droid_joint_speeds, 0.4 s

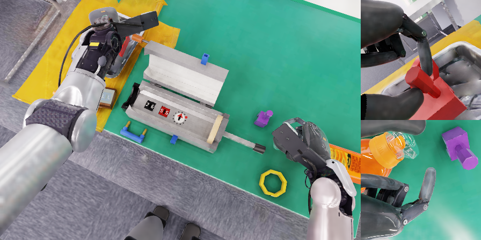R joints -23 -1 12 -70 48 23 2, 478 -123 95, 13 61 -78, 99 -15 6, 42, tips 45 120 113, 52 133 149, 32 95 72, 10 104 72, -13 111 70. L joints -47 12 7 -42 -71 -21 32, 558 476 99, 10 12 -99, -62 -77 -16, 16, tips 38 -127 86, 44 -126 146, 18 -97 70, -3 -104 71, -18 -108 68. Camera 203 77 759, 25 12 -96, 45 -89 0

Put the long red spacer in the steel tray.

[0.00, 0.00, 0.00, 0.00, 0.00, 0.00, 0.00, 0.60, 0.000, 0.000, 0.000, 0.000, 0.000, 0.000, 0.000, 0.000, 0.000, 0.000, 0.000, 0.000, 0.000, 0.000, 0.000, -0.06, 0.00, -0.02, 0.26, -0.02, 0.19, -0.06, 0.91, 0.000, 0.000, 0.000, 0.000, 0.000, 0.000, 0.000, 0.000, 0.000, 0.000, 0.000, 0.000, 0.000, 0.000, 0.000]
